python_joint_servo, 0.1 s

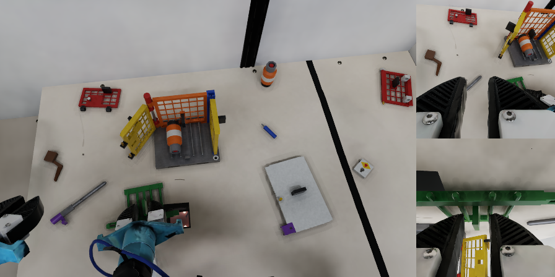R joints 75 121 -78 -56 53 -72, 262 107 30, 69 4 -73, -7 100 -1, 26. L joints 33 51 -39 -50 62 58, 256 266 204, 71 -34 -62, -23 -94 25, 20. Camera 119 -21 686, 41 -5 -91, -13 -99 0
right.servo_j([1.313, 2.112, -1.362, -0.978, 0.916, -1.251])
right.gripper.move(0.026)
left.servo_j([0.582, 0.888, -0.681, -0.872, 1.084, 1.004])
left.gripper.move(0.020)

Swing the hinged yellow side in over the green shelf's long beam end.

right.servo_j([1.311, 2.111, -1.357, -0.981, 0.912, -1.245])
right.gripper.move(0.020)
